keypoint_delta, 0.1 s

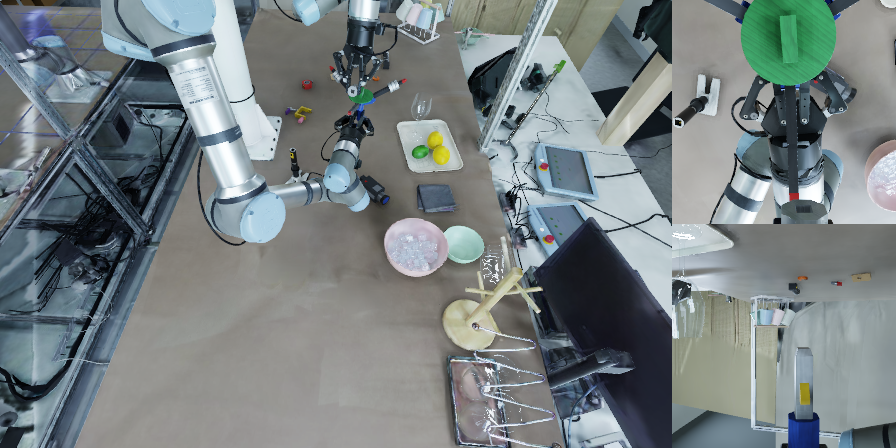R 79 740 981, 26 -2 97, -97 0 26, 20. L 50 579 877, -11 94 -33, 94 -1 -33, 29. Camera 1009, 0 82 58, 100 0 0

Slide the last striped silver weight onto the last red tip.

R500500500481500505519500495 L476527444472498502526498482
